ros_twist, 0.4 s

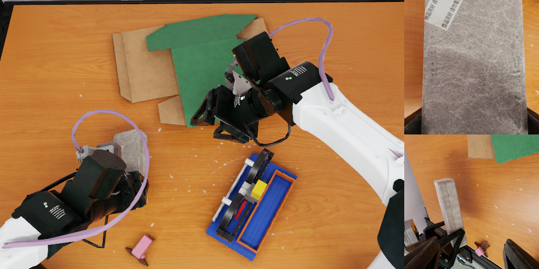R 308 -2 156, 0 67 -74, -17 -73 -66, 56. L 212 156 73, 46 -27 -85, 9 -94 34, 65. Camera -7 -6 850, 40 2 -92, 0 -100 -2

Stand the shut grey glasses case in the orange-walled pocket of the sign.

right_twist: {linear: {x: 0.000, y: 0.000, z: 0.000}, angular: {x: 0.00, y: 0.00, z: 0.00}}
right_gripper: {position: 0.057}
left_twist: {linear: {x: 0.017, y: -0.057, z: 0.005}, angular: {x: -0.50, y: -0.05, z: -0.35}}
left_gripper: {position: 0.025}
